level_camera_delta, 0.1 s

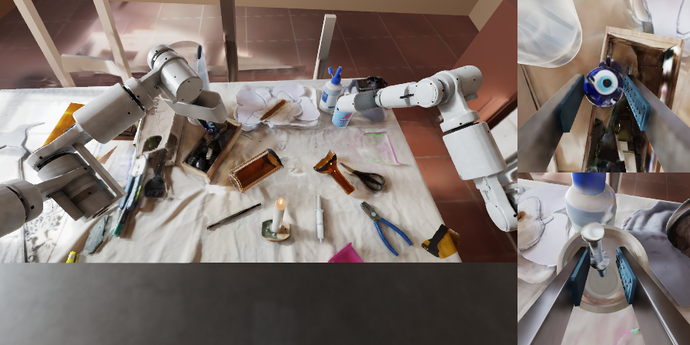R 282 560 619, -18 70 69, 97 0 26, 27. L -158 590 549, 11 94 32, 96 -1 -29, 41. Base. Head 0 58. Camera 645, 0 85 53, 100 1 0

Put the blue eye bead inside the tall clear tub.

R499491500500500500499 L500492500500500500493 B500500500
